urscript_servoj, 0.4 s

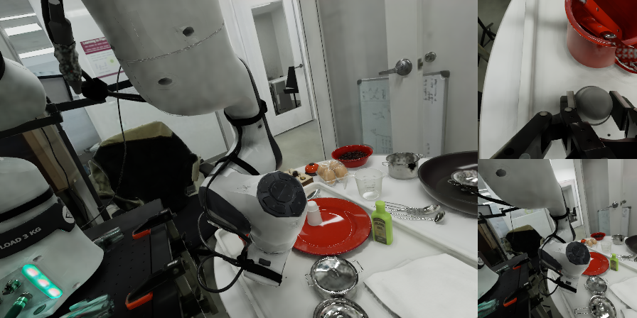R joints -52 58 27 -132 27 167 32, 382 -32 57, 1 56 -83, 100 -2 0, 39. Camera 246 -479 507, 29 89 -34, 88 -39 -28
servoj([-0.9125, 1.0182, 0.4629, -2.3104, 0.4652, 2.9199, 0.5516])
rq_move(142)

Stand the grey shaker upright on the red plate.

servoj([-0.9176, 1.0079, 0.4655, -2.3218, 0.4666, 2.9193, 0.5502])
rq_move(255)
